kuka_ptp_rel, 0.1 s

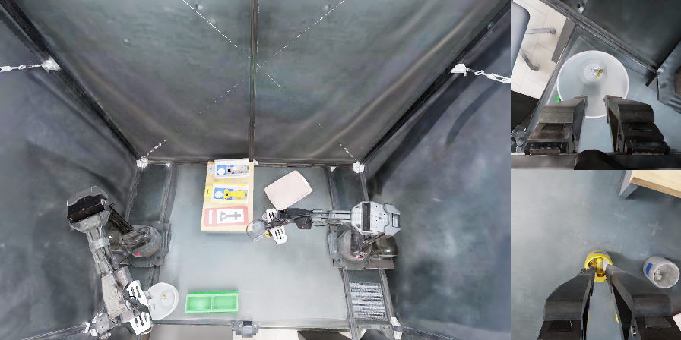R joints -12 6 31 14 38 -40, 54 -88 50, -9 28 -96, 96 29 -1, 9. L joints -62 -17 30 1 78 87, -226 350 173, 2 1 -100, 87 50 2, 19. Camera -164 1 1135, 44 -2 -90, 1 -100 3

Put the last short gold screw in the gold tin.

R: PTP_REL {A1 0.04, A2 -0.07, A3 0.02, A4 -0.04, A5 0.01, A6 0.14}
R: GRIP(0.0)
L: GRIP(20.3)
